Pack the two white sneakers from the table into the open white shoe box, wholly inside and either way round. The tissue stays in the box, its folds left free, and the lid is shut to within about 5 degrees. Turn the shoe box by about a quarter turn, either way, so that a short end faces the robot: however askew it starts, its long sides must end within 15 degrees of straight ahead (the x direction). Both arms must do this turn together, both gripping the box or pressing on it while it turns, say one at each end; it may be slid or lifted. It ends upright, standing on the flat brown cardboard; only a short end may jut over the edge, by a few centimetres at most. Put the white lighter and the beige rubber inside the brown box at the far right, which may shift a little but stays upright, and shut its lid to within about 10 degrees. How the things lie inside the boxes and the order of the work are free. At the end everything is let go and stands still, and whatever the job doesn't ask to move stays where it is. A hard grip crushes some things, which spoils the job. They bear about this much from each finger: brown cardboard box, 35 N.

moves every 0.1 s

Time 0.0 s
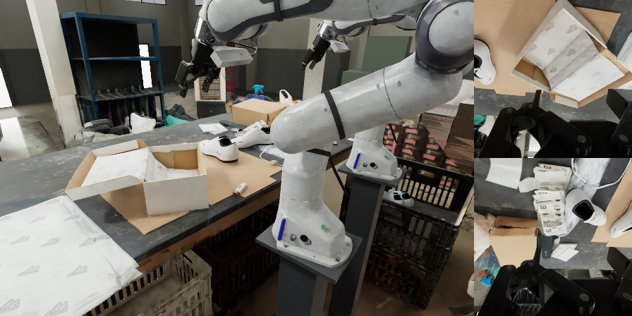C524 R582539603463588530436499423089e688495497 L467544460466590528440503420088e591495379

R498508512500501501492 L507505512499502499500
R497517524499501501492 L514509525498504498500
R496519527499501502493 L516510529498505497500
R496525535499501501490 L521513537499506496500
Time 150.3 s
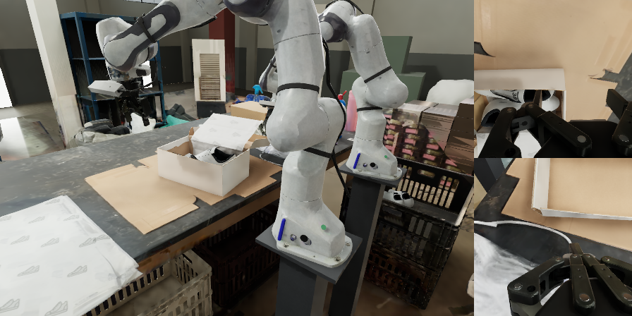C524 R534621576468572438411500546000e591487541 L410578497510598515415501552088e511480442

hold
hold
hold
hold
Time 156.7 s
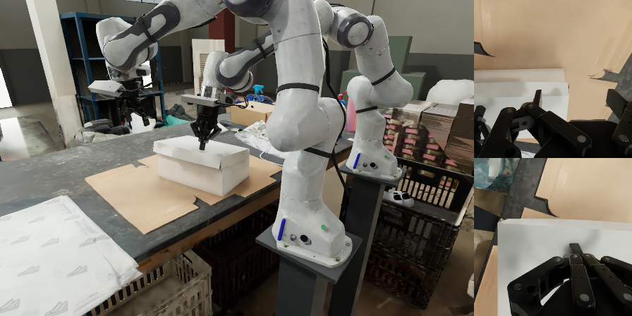C524 R467598492482594470411498545000e590493511 L410578497510598515415501552088e511480442

R491530497500500497500
R492527497500500497500
R492524497500500497500
R492523498499500497500
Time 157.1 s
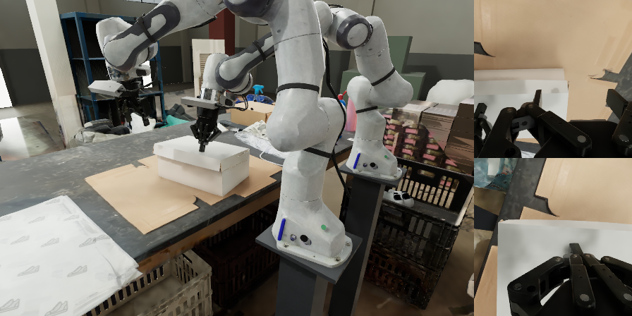C524 R467600492482594470411498545000e589494510 L410578497510598515415501552088e511480442

R492522498499500497500
R492522498499500497500
R493521499500500497500
R495518499
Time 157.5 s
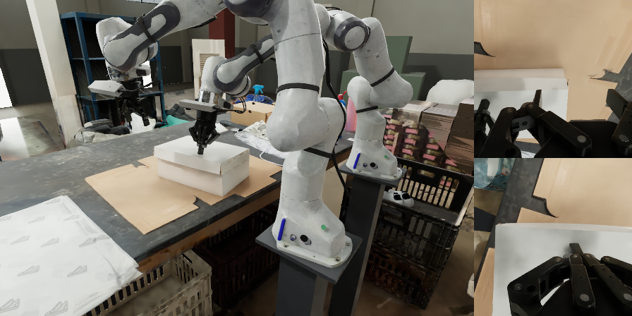C524 R465603491483594470411498546000e587496510 L410578497510598515415501552088e511480442

R498512499
R500505499
R502503499
R504503499
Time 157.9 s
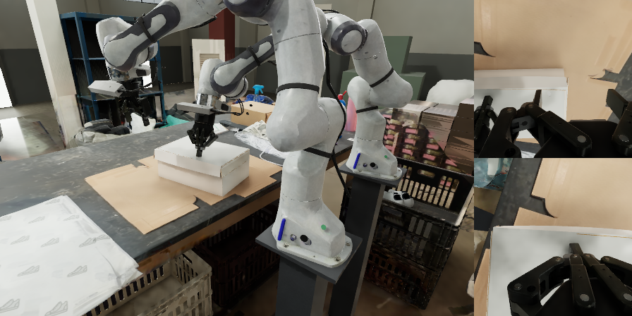C524 R464605491484594470411499545000e585498510 L410578497510598515415501552088e511480442

R504503500
R504503500
R507495501500500499517
R510486503500500499517
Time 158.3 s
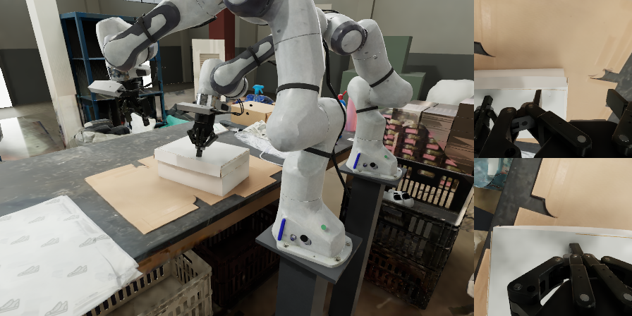C524 R464605491484594469411500545007e585497510 L410578497510598515415501552088e511480442

R516472505500500499540
R520458509500500500536
R525444511501500500540
R531435513501500500540
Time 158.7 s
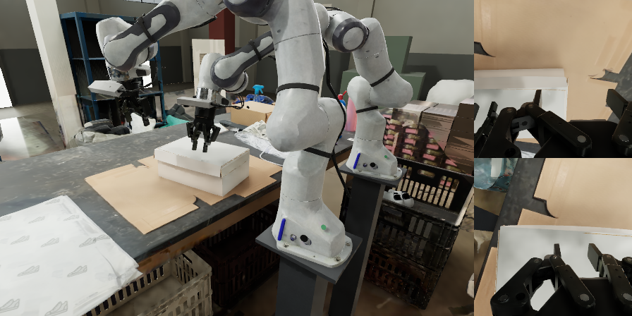C524 R465600492485594469411501545043e586496511 L410578497510598515415501552088e511480442

R533443511501500500540
R532455509501500500533
R528472508501500500521
R523484507502499499508
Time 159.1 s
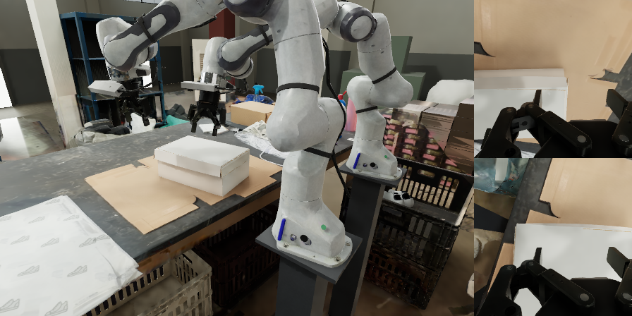C524 R469587493484593468411501546088e593488514 L410578497510598515415501552088e511480442

R519491506
R516492506
R514491506
R514490506
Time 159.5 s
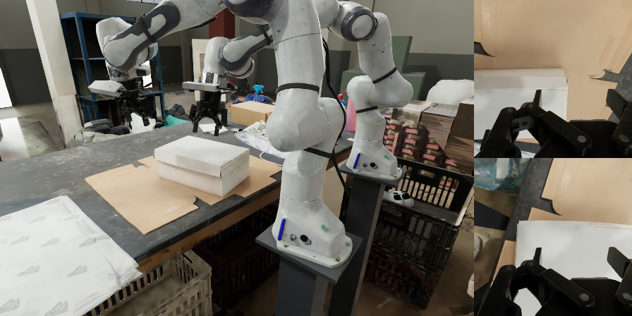C524 R470587494485594469411501545089e594488514 L410578497510598515415501552088e511480442

R513490504
R511490502
R507493501
R503496501
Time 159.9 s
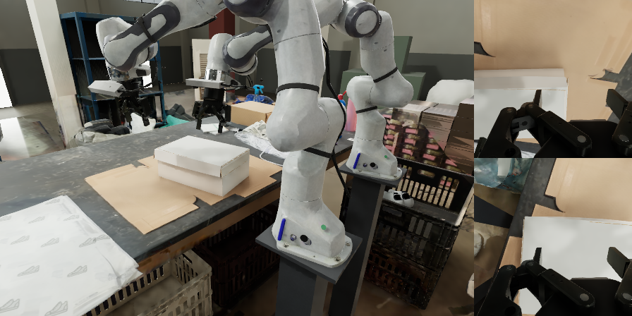C524 R474584495486594469411501545089e597485515 L410578497510598515415501552088e511480442

hold
R497502500
R496503500
R495502500
R495502500
R495502500
R495502500
R495502500
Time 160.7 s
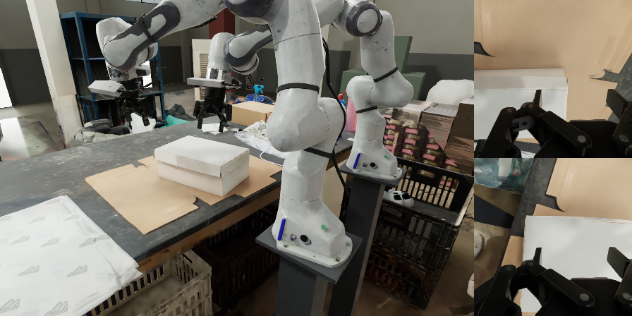C524 R474584495485594469411501545089e598485516 L410578497510598515415501552088e511480442

R496502499
R496503499
R496503499
R497502499
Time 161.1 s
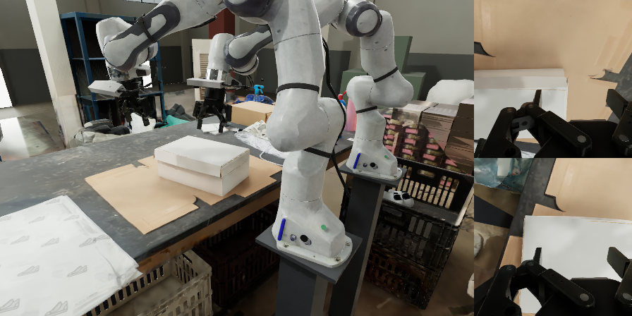C524 R474584495485594470411500545089e598485515 L410578497510598515415501552088e511480442

R497500499
R497499499
R498498499
hold
